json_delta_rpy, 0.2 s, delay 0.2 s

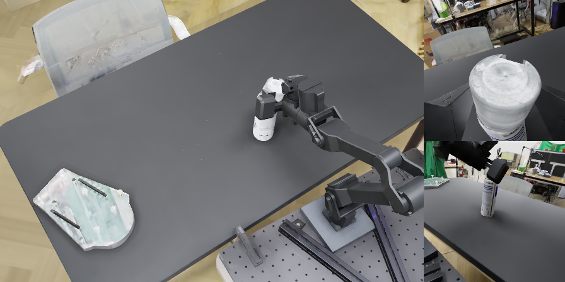R 336 1 201, 94 -1 -34, -9 -97 -23, 54. Camera -347 573 1261, 49 -27 -83, -49 -87 0

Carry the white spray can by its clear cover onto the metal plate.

{"arm": {"position": {"x": 1.3, "y": 3.0, "z": 1.8}, "rotation": {"roll": -3.1, "pitch": 1.3, "yaw": 0.1}, "grip": 0.50}}
